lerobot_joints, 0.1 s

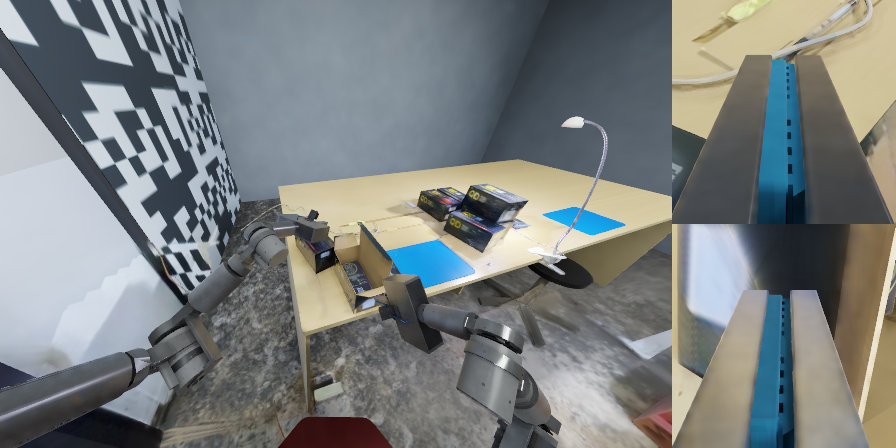R joints 131 -94 38 120 8 -107 126, 378 -124 131, 64 33 -69, 62 31 72, 0. L joints -132 -101 133 -82 -2 58 -20, 634 50 216, 77 -47 -44, -52 -85 -1, 0. Torso joints 166. Base. Camera 54 1 609, 83 0 -56, 1 -100 0
{"right_j1.pos": 131.1, "right_j2.pos": -94.4, "right_j3.pos": 37.9, "right_j4.pos": 120.2, "right_j5.pos": 8.0, "right_j6.pos": -107.4, "right_j7.pos": 125.7, "right_grip.pos": 0, "left_j1.pos": -132.0, "left_j2.pos": -100.8, "left_j3.pos": 132.6, "left_j4.pos": -82.1, "left_j5.pos": -2.3, "left_j6.pos": 58.2, "left_j7.pos": -20.0, "left_grip.pos": 0, "t1.pos": 166.1, "forward.pos": 0.0, "left.pos": 0.0, "turn_left.pos": 0.0}

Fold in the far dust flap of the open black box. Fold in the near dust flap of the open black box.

{"right_j1.pos": 130.6, "right_j2.pos": -94.1, "right_j3.pos": 37.5, "right_j4.pos": 119.4, "right_j5.pos": 7.2, "right_j6.pos": -105.6, "right_j7.pos": 125.8, "right_grip.pos": 0, "left_j1.pos": -131.2, "left_j2.pos": -102.8, "left_j3.pos": 133.4, "left_j4.pos": -72.0, "left_j5.pos": 3.0, "left_j6.pos": 48.9, "left_j7.pos": -24.2, "left_grip.pos": 0, "t1.pos": 166.1, "forward.pos": 0.0, "left.pos": 0.0, "turn_left.pos": 0.0}
